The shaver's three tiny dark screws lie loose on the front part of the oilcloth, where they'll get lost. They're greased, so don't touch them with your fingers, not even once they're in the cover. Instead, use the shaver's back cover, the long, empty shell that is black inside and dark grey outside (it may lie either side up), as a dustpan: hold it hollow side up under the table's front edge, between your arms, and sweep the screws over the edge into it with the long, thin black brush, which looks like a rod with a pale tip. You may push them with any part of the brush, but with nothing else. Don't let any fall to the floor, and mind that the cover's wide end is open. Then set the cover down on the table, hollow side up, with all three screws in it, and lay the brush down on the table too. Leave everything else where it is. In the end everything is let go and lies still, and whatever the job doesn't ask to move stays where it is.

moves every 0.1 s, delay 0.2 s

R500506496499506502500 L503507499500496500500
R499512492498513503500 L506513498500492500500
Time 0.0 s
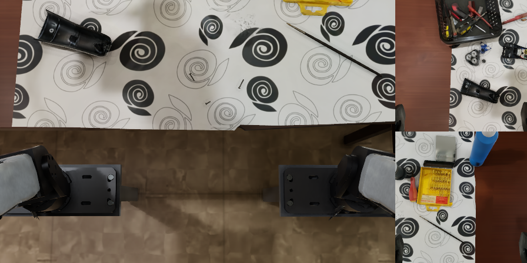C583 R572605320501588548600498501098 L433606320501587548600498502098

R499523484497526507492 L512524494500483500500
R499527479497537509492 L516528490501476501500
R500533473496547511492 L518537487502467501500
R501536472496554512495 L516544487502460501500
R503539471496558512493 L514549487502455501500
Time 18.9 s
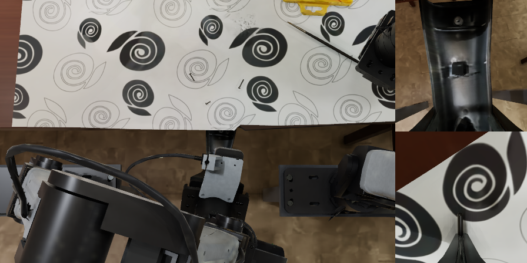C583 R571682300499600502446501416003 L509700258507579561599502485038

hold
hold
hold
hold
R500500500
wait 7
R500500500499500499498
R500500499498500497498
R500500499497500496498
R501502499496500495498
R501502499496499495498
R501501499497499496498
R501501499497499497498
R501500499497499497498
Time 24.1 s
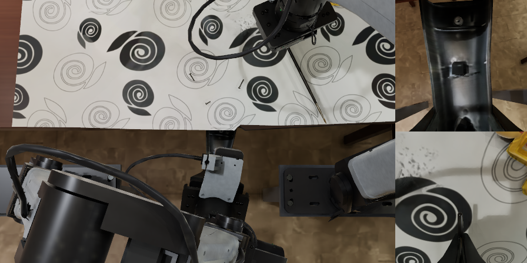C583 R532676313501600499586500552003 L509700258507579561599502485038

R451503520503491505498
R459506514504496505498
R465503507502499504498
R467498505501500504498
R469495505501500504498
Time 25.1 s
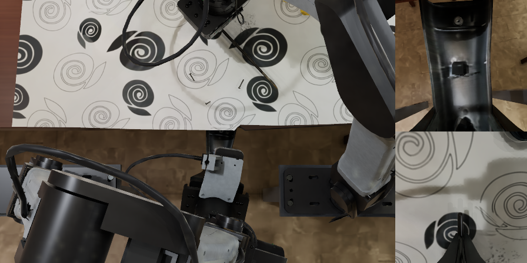C583 R509679319498600503575499566003 L509700258507579561599502485038

R489495504
R489494504
R492496502
R495498500
R497500499
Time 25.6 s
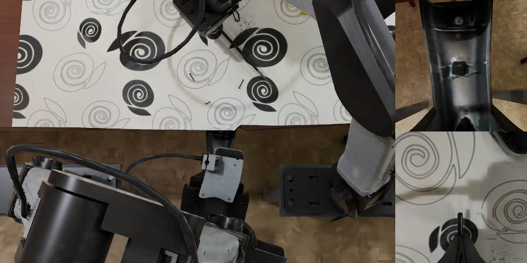C583 R507678320497600504575500566003 L509700258507579561599502485038

hold
hold
hold
hold
hold
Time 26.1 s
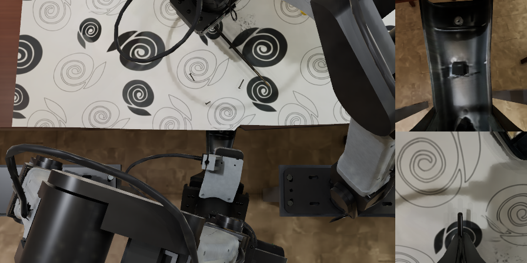C583 R506678320496600503575501566003 L509700258507579561599502485038

R500502500502505502498
R499504499504509503498
R498506496503515502498
R502507490500519500498
R501504491501522500498
R501503493501524500498
R500503493501523499498
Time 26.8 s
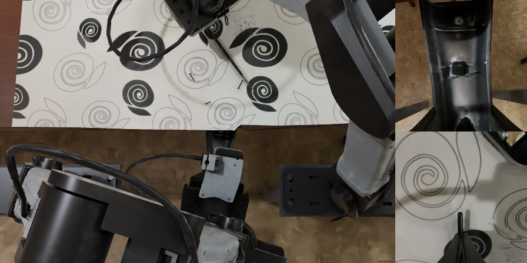C583 R503679320493600507585502553003 L509700258507579561599502485038

R500502494501521498498
R494502493502515498498
R488502493502510498498
R488501495503506498498
R490501498504504498498
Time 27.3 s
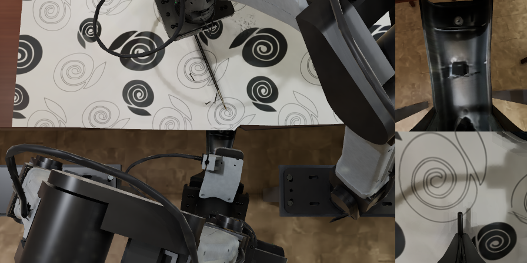C583 R498680316494600507594503535003 L509700258507579561599502485038

R497500502504504498498
R501500505504503498498
R504497507503502498498
R505493507502502498498
R508487504501507498498
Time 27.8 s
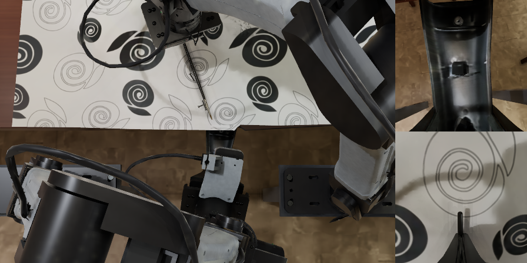C583 R495680314494600508594503533003 L509700258507579561599502485038

R512484501502512498498
R520484495503525499498
R526483491504537500498
R535485487504547499498
R540492486503552498498
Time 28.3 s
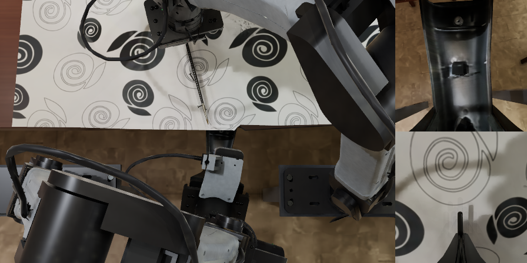C583 R498676312497600507599502515003 L509700258507579561599502485038

R544498495503556497498
R545499504503558497498
R547499520503559497498
R547499529503558497498
R542500531504552496498
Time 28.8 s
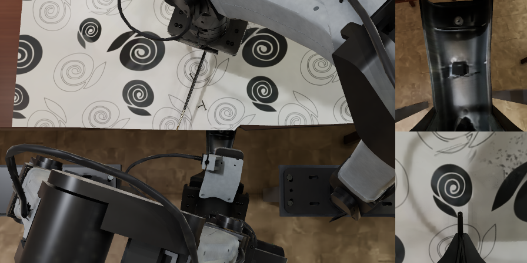C583 R510675310503600506588500452003 L509700258507579561599502485038

R536502533504547496498
R529508524504537495498
R526512515504530494498
R519509502504519495498
R517505493503511495498
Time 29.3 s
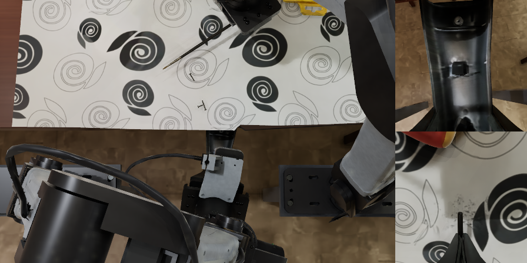C583 R520677318508600503549498413003 L509700258507579561599502485038

R517503487502506495498
R516501484502504496498
R513497490504503497498
R511496495504502497498
R509497498504501497498
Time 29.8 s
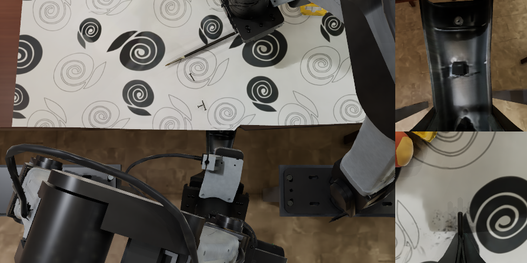C583 R523679315510599501540497408003 L509700258507579561599502485038

R510498498503500497498
R510498498503500497498
R509498498503500497498
R508497499503500498498
R505498500
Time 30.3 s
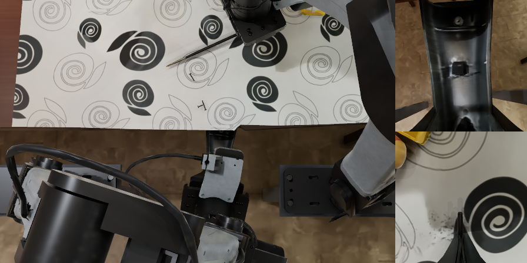C583 R524678315511599503539498408003 L509700258507579561599502485038

R503499500
hold
hold
hold
hold
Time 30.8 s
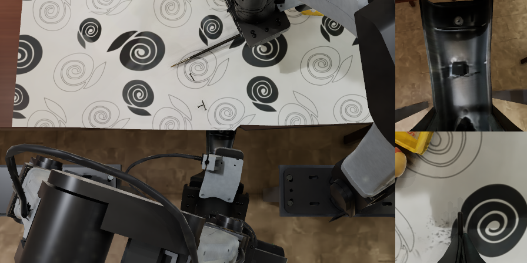C583 R525678315513599505539499408003 L509700258507579561599502485038

R501503492500500498498 L496500500
R502507485501501495498 L493501501
R504507479501500496498 L493501501
R507507476501500496498 L495500500
R512505475500500496498 L498499499
R512504476500500497498 L498499499
R512503477 L498499499
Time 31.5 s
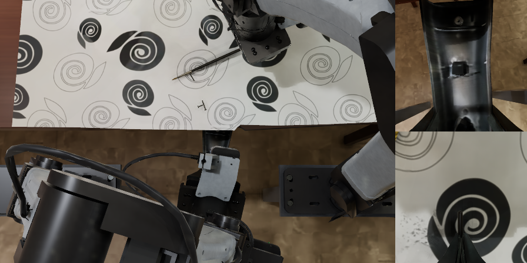C583 R527680307515599506539500408003 L507700258506579561599503485038

R511502477 L498499499
R510502477
R509502477
R507501481500500497498
R506501485500500496498
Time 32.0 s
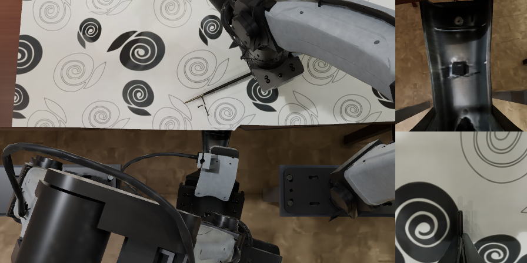C583 R531680298516599507540500408003 L507700259507579561599503486038

R504501491500500496498
R504502494
R504502495
R504502496
R504503496
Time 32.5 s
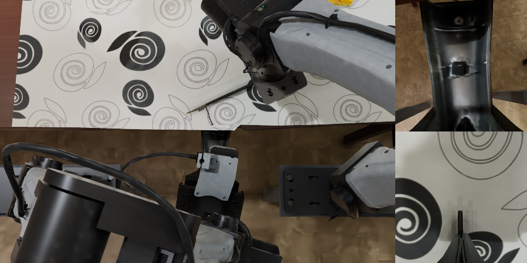C583 R532679295516598509539502408003 L507700259507579561599503486038

R503503496
R503502496
R503502497
R503502497
R503503498
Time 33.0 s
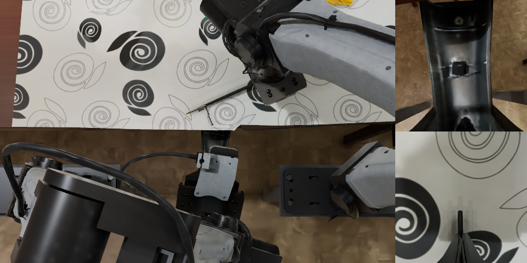C583 R532679295517598509539502408003 L507700259507579561599503486038

R503503498
R503502499
R502502499
R502501499
hold
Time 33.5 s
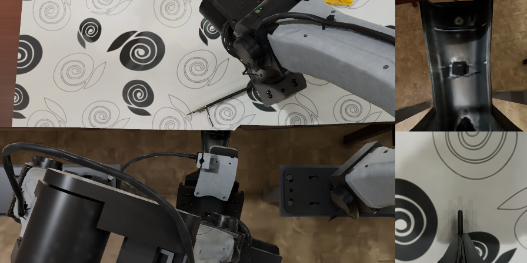C583 R532680294518598508539500408003 L507700259507579561599503486038

hold
hold
hold
hold
hold
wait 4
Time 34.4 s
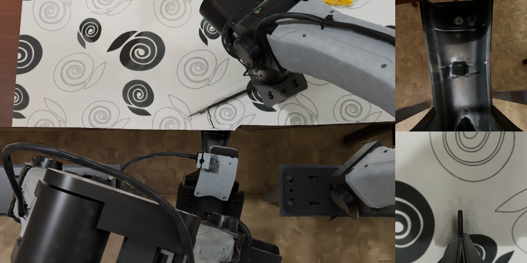C583 R533680294519598508540499408003 L507700259507579561599503486038

hold
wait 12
R500500497501500500498
R502500493502500498498
R504500489
R505499488
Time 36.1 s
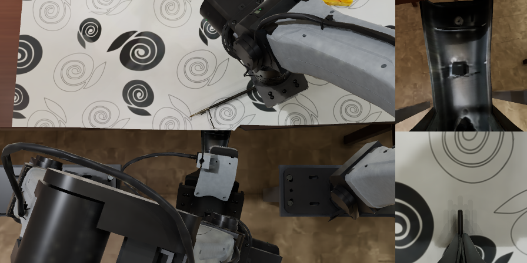C583 R533680293520598508540499408003 L507700259507579561599503486038

R505498488
R504497489
R504497489
R503497489502502500498
R502497489
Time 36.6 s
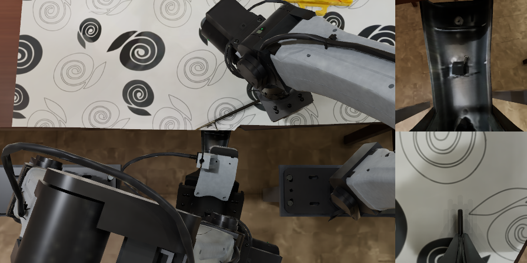C583 R536681288522597508541498409003 L507700259507579561599503486038

R501497490502502501498
R500498493502502502498
R498498497502502502498
R497494500502502502498
R496490501502501502498
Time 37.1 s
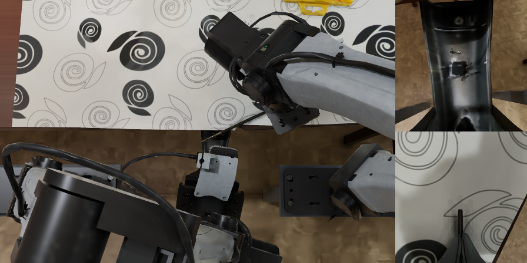C583 R538681284524597508541498409003 L507700259507579561599503486038

R495489511503500502498
R492489523504500502498
R503488537504499502498
R517487545504498501498
R529489543504496501498
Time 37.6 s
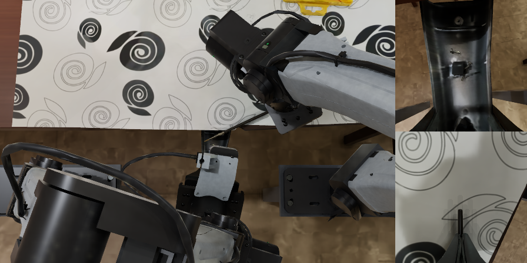C583 R539679287526596507540496408003 L507700259507579561599503486038

R532490540504494501498
R530490533503493502498
R526490527503493502498
R518490523504493502498
R513490520504494502498
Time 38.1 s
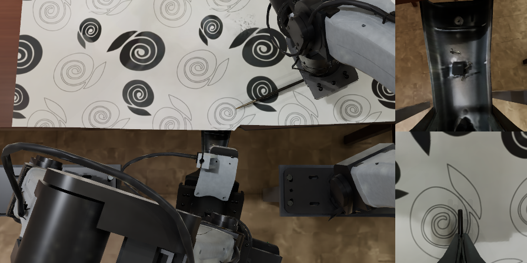C583 R554678298527596506538495408003 L507700259507579561599503486038

R506491516504496502498
R501491515505497502498
R497491515506498503498
R497491514506499503498
R497491514506500503498
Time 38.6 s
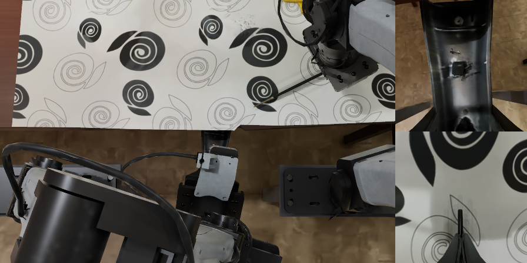C583 R558678299527596506543493410003 L507700259507579561599503486038

R497491513506501503498
R496492512505501502498
R496494509504500502498
R497497506
R498498502
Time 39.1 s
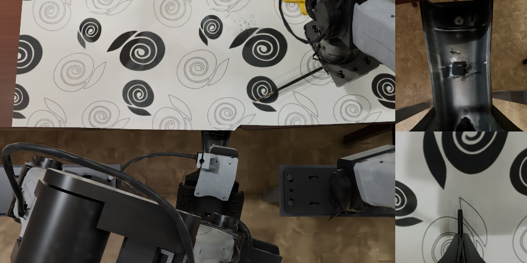C583 R558676302526596510543498410003 L507700259507579561599503486038

hold
hold
hold
hold
hold
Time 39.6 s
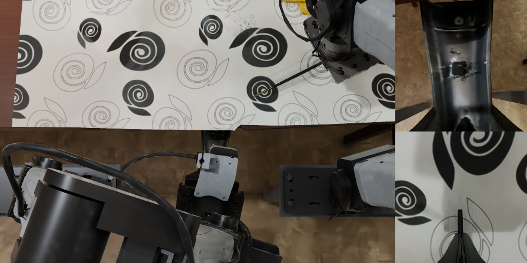C583 R557676303525596511543499410003 L507700258507579561599503486038

hold
L499501491
L498502482
L498503467
L499504458
L501488466499497498490
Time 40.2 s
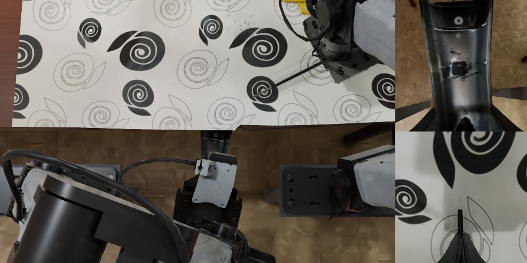C583 R557676303525596511543500410003 L506699253508579561598503483038

L500472481499495498490
L503451490498495497490
L510437487497496495490
L512436497495498494490
L509442510494499495490
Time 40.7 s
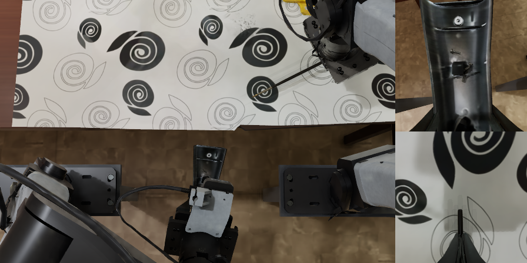C583 R557676303525596511543500410003 L503685246505578563599506485038

L504464535493499498490
L503483554493500501490
R500503500 L497500567494503505490
R500505500 L490507569495506509490
R500508499 L490509566494508510490
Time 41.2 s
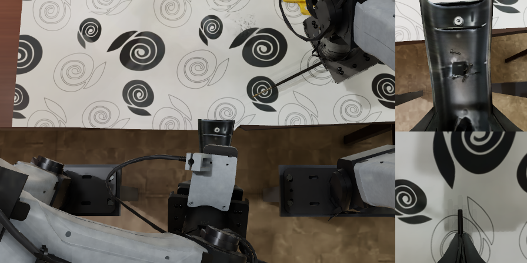C583 R557676303525596511543500410003 L506670260510583555599494492038

R500511498 L490510563493510510490
R501514495 L491519550494511510490
R501516492497501500498 L492526537494511509490
R502518488495500499498 L493529518495510509490
R503518486495500499498 L492530508495508509490
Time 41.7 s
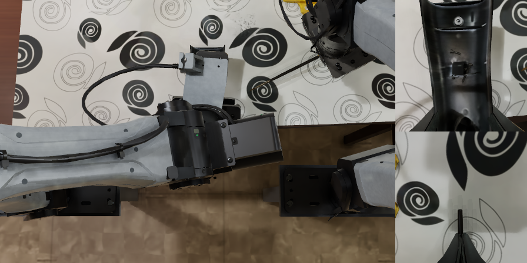C583 R556676306523596516543505410003 L505674286510586549599493491038

R503516487495501499498 L493523501496506508490
R503514487495500499498 L494515501497503506490
R503513487495500499498 L495509501498502504490
R503513487495500499498 L495508502498501504490
R503513487495500499498 L495508502499500504490
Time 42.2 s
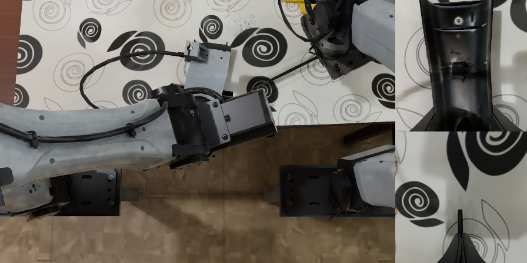C583 R556677306523596516543505410003 L504679287509588546599498485038

R502510490496500499498 L495508502499500503490
R501505495 L497506501
R501503497 L498504501
R501503497 L499502500
R501503497
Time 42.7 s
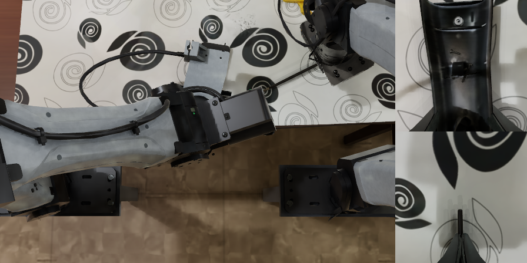C583 R557680303523596513543502410003 L503681288507589545599500484038

R502502497
R502501498
R502501498
hold
hold
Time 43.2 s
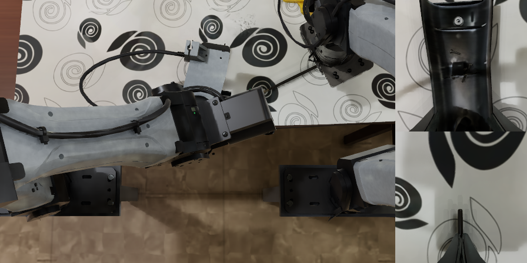C583 R557681303523597512543501410003 L503681288507589546599500484038

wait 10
R501499501500500499528 L500500500500500500540
R501499501500500499528 L500500500500500500540
R498499502500500501517 L500500500500500500540
R496498502 L500499501500500500515
R495499502 L500499501500500500509
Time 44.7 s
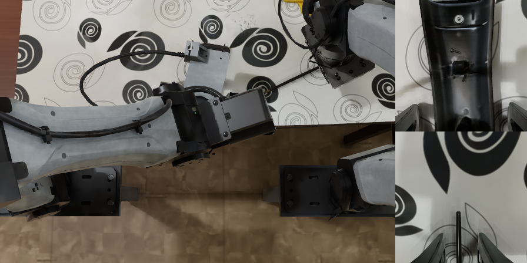C583 R558681302527596512543499410029 L503682287507589545599501484081

R495499503501500503500
R495499503501500503500
R496499502
R496498502
R497491502 L503492502
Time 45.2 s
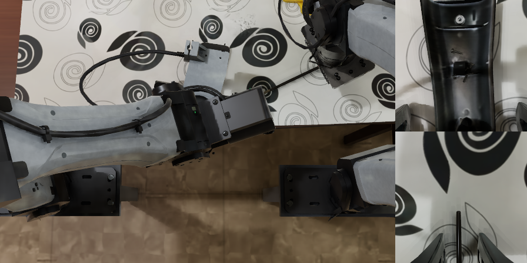C583 R558681302526596511543499410029 L503682288506589545599501484089

R498484503 L506485503
R498468507503500501521 L508470504501500499508
R497456511505500501521 L512457504501500496508
R497445513506500501529 L511441503502500494500
R498441512506500501520 L509431502502500493500
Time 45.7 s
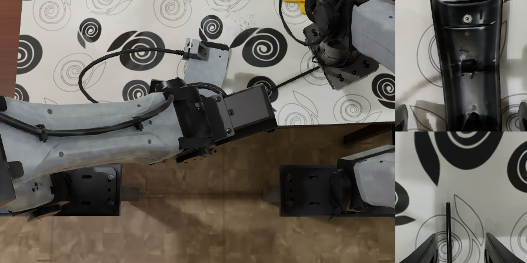C583 R558674300525596507543495410049 L501677287501590543599506485097

R498458512506501501510 L510448502503500492500
R498477511506500501500 L512469503503500492500
R499492506504500501500 L507487501501500496500
R500494504 L505490501
R500494504 L506490501501500497500
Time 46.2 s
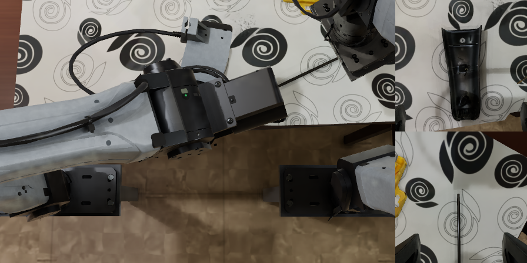C583 R557661302525596510543498410070 L502662288505589544599502485097

R500495504 L506490501501500497500
R500495504 L506491501501500497500
R500496503 L504494501
R500497503 L502496500
R500498502 L501497500
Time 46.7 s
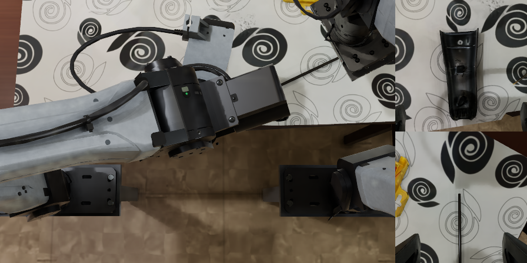C583 R557660302524596512543500410070 L503661288506589545599501485097

L501498500
hold
hold
hold
hold
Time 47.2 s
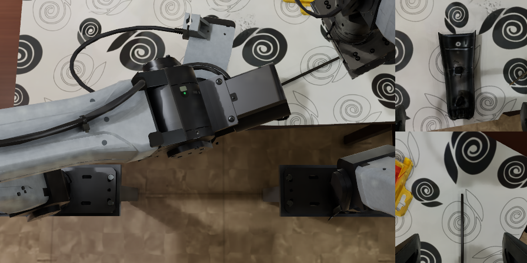C583 R557659303524596512543501410070 L503660288507589545599500485097

hold
hold
hold
hold
hold
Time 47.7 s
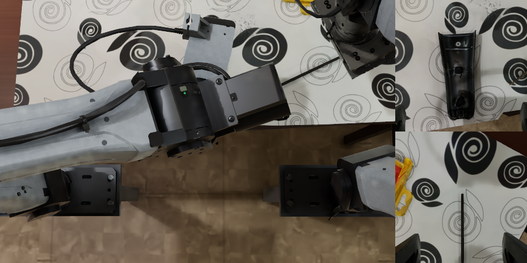C583 R557659303524596512543501410070 L503660288507589545599500485097

hold
hold
hold
hold
hold
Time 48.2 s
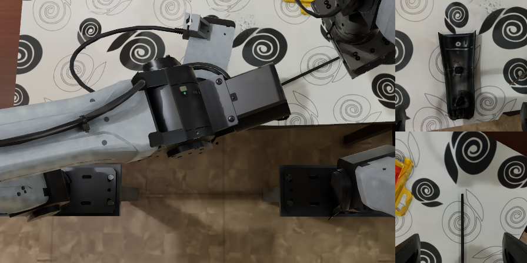C583 R557659303524596512543501410070 L503660288507589545599500485097

done
